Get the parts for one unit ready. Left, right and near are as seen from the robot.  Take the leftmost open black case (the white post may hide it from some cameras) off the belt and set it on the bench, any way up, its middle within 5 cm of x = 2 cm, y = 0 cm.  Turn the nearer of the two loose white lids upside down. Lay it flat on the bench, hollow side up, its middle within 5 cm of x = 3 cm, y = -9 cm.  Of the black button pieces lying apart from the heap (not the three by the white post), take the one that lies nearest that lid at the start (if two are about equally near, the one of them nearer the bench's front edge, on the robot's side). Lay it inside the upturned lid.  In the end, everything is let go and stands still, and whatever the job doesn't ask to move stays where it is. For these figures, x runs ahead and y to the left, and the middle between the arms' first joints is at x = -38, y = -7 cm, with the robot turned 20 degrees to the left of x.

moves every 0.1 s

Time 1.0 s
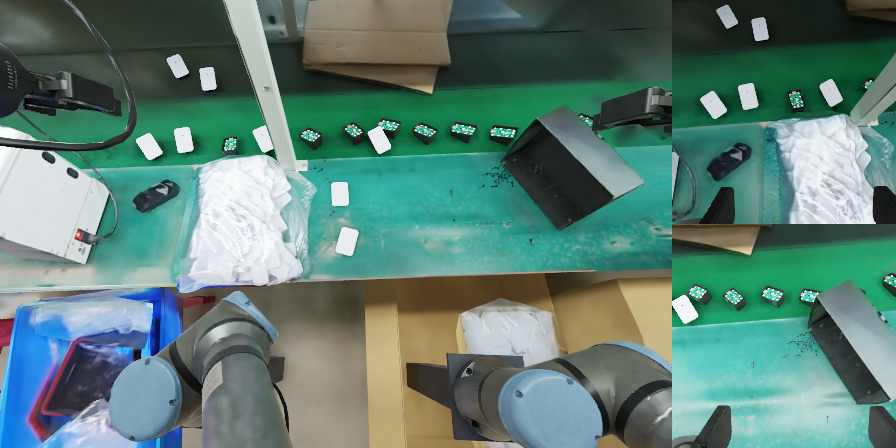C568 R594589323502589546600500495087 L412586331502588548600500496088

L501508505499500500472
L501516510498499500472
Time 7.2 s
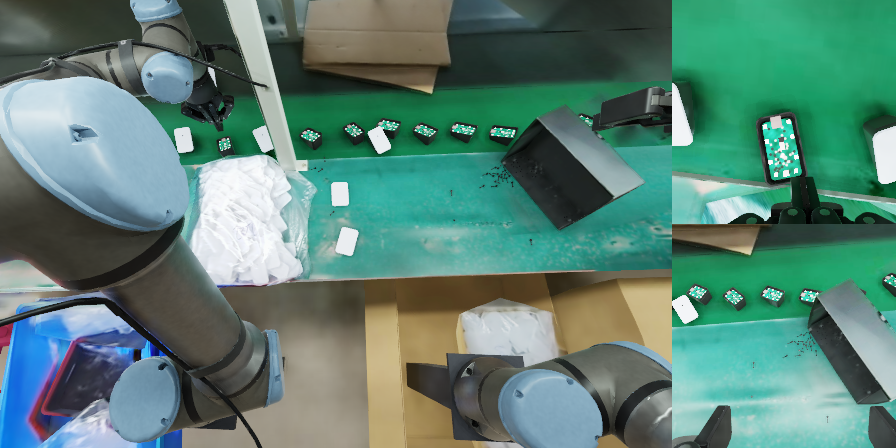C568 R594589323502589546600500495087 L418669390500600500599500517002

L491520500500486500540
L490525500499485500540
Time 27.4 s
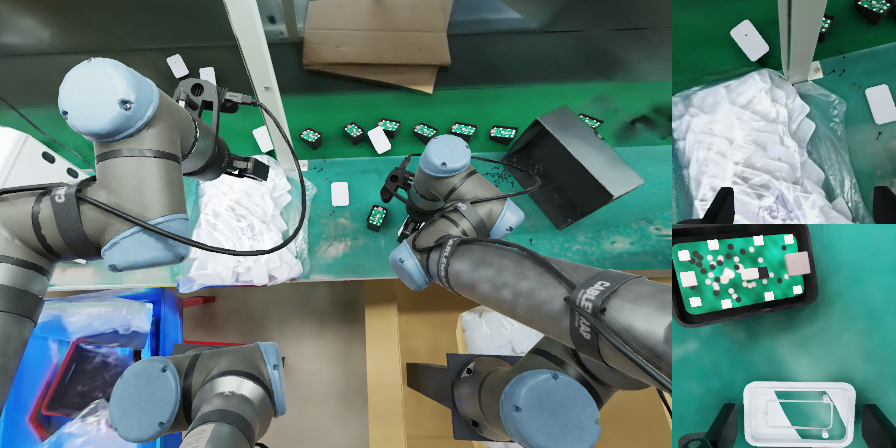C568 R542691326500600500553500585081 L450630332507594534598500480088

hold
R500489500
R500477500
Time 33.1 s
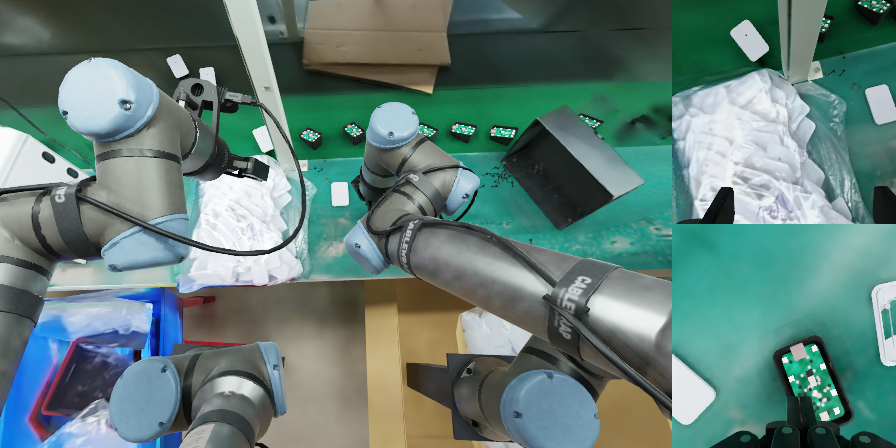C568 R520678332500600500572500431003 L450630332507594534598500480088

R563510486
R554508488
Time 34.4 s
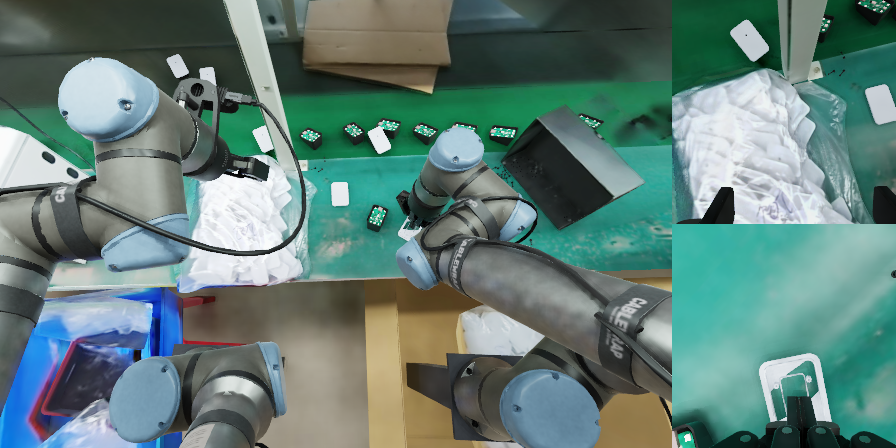C568 R543686327500600500572500430003 L450630332507594534598500480088

R500508500
R500506500
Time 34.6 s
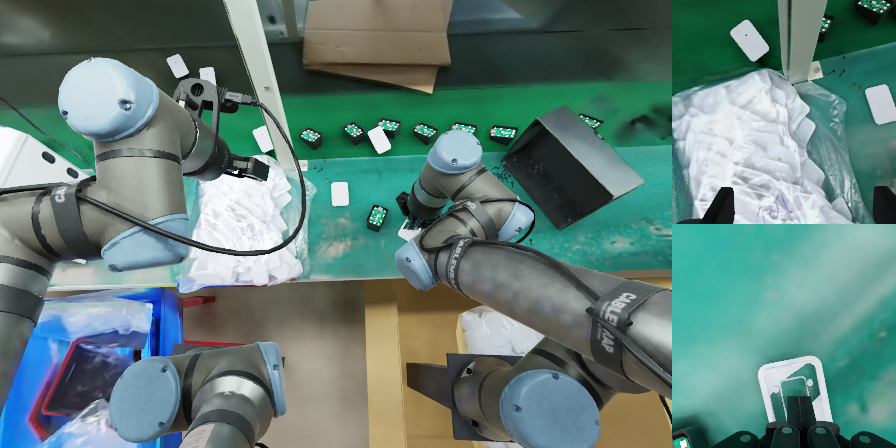C568 R543687327500600500572500430003 L450630332507594534598500480088

R500503500500500500514
R500502499500500500513
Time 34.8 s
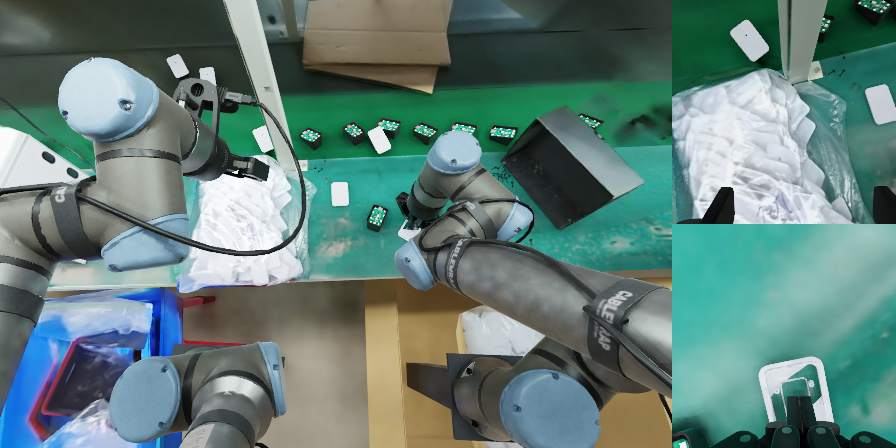C568 R543688327500600500572500430009 L450630332507594534598500480088

R501501499500500500512
hold
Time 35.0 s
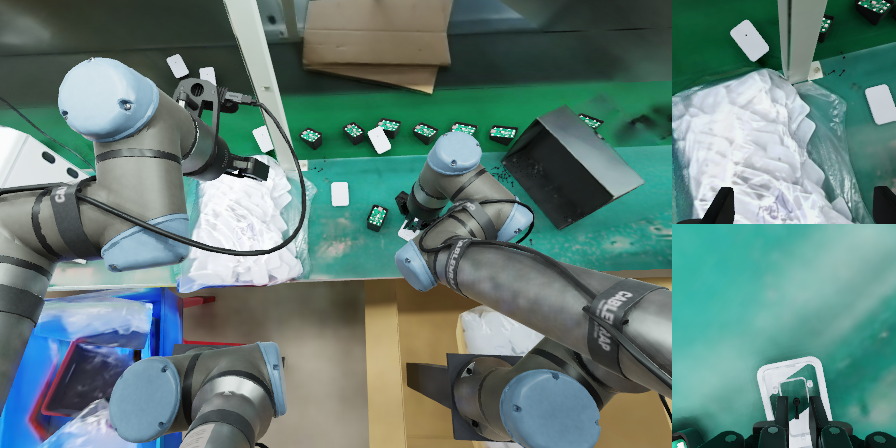C568 R543688327500600500572500431016 L450630332507594534598500480088

hold
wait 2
R500488500
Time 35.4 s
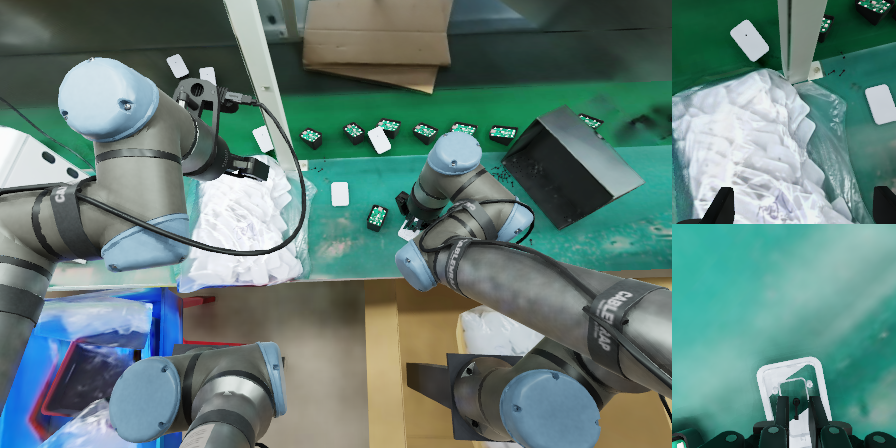C568 R543688326500600500572500431016 L450630332507594534598500480088

R500476500
R498453498500500500540
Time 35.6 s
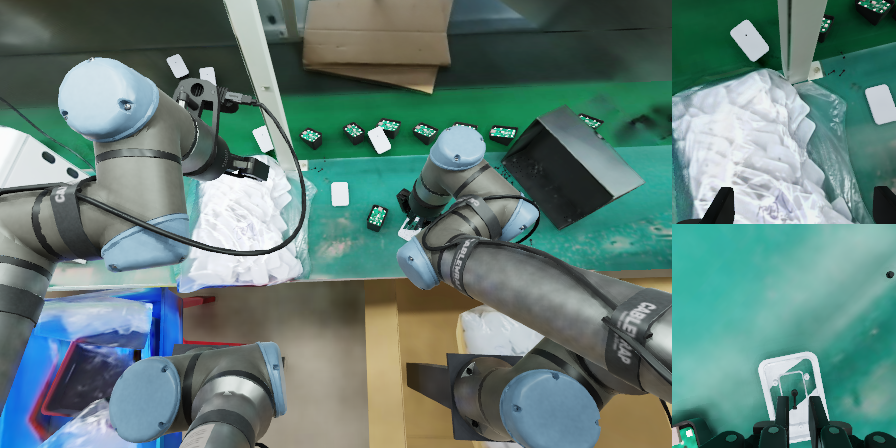C568 R543682326500600500572500430017 L450630332507594534598500480088

R497439496500500500540
R495434492500500500540
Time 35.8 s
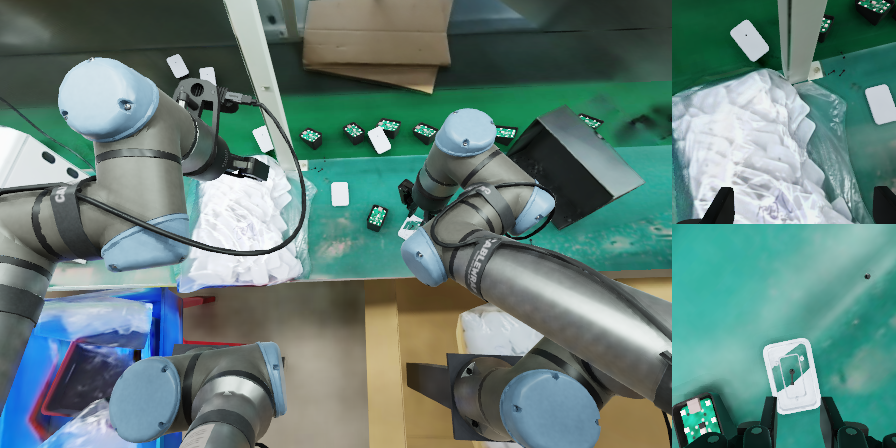C568 R543671325500600500572500430038 L450630332507594534598500480088

R495440490500500500540
R496455490500500500540
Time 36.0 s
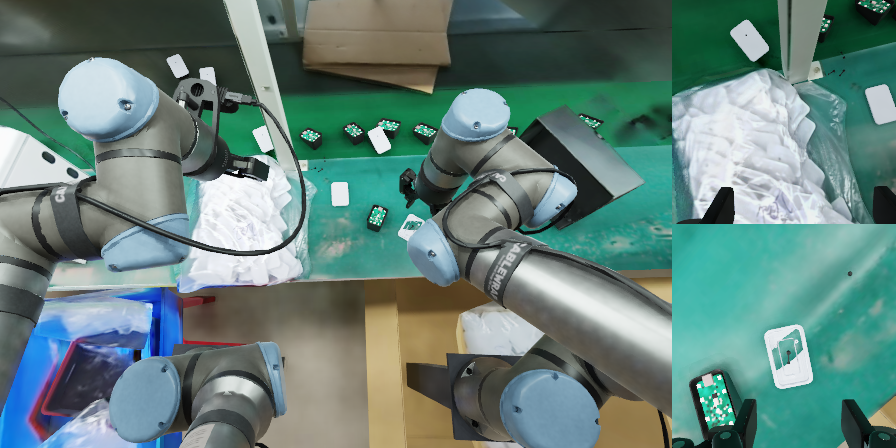C568 R542661323500600500572500430065 L450630332507594534598500480088

R496465492500500500529
R498483496500500500516
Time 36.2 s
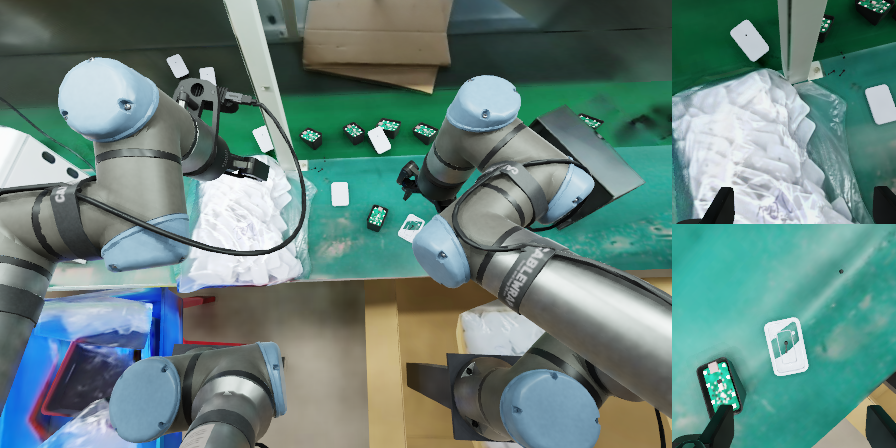C568 R541655322500600500572500430086 L450630332507594534598500480088

R498492498
hold
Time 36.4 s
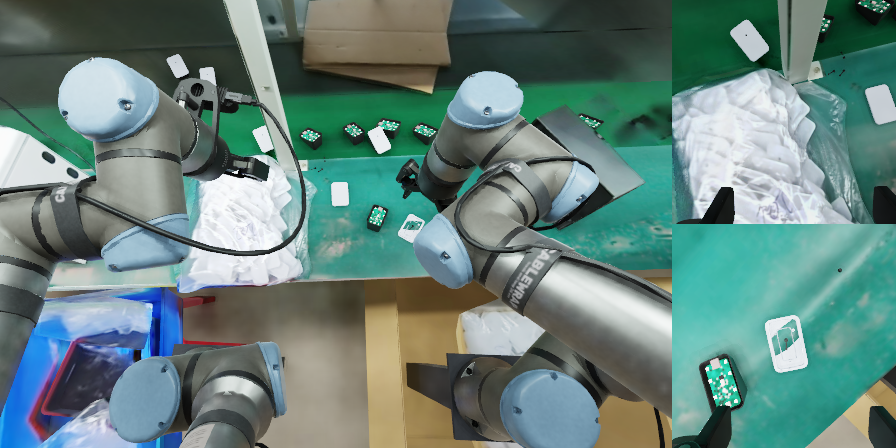C568 R541654322500600500572500430087 L450630332507594534598500480088

hold
hold
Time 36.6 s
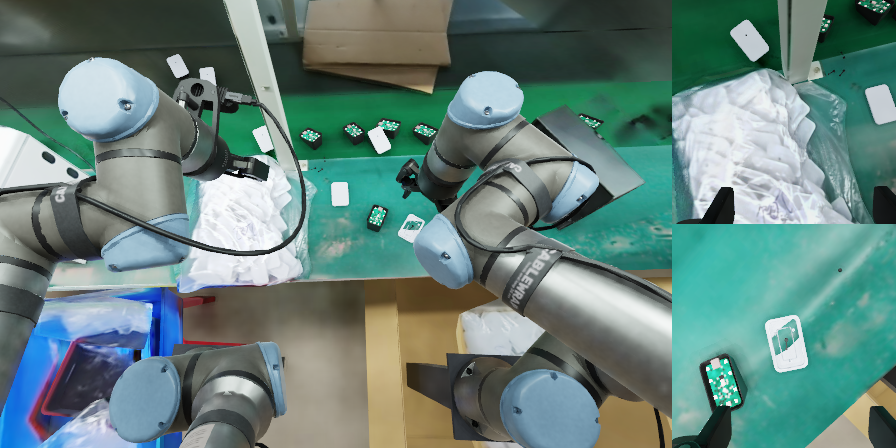C568 R541654322500600500572500430087 L450630332507594534598500480088

hold
hold
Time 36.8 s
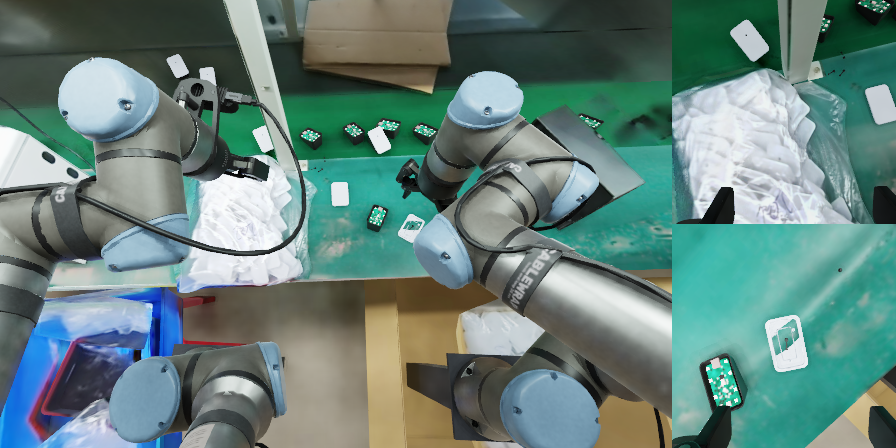C568 R541654322500600500572500430087 L450630332507594534598500480088

hold
hold
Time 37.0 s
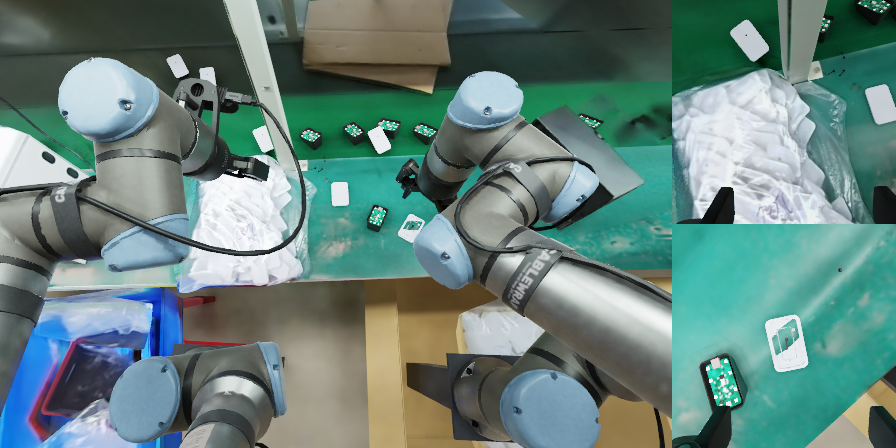C568 R541654322500600500572500430087 L450630332507594534598500480088

hold
hold
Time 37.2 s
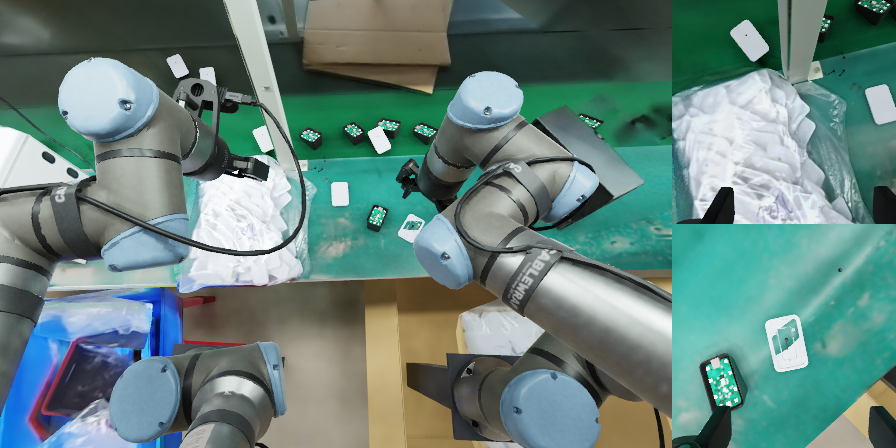C568 R541654322500600500572500430087 L450630332507594534598500480088

hold
hold
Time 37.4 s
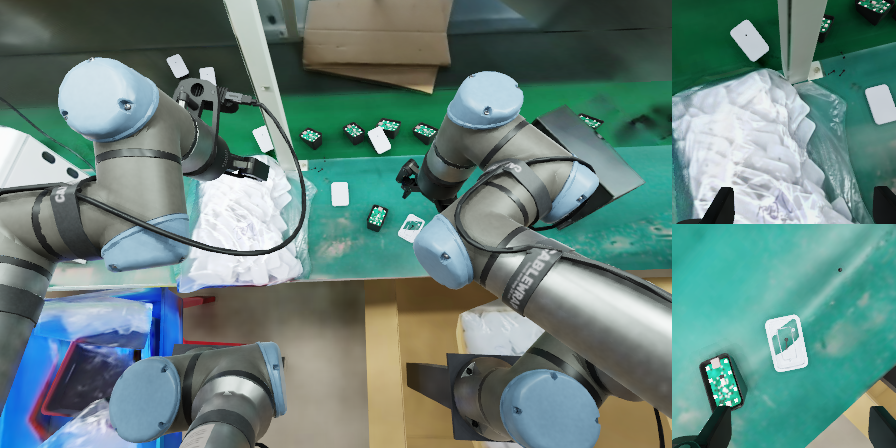C568 R541654322500600500572500430087 L450630332507594534598500480088

done
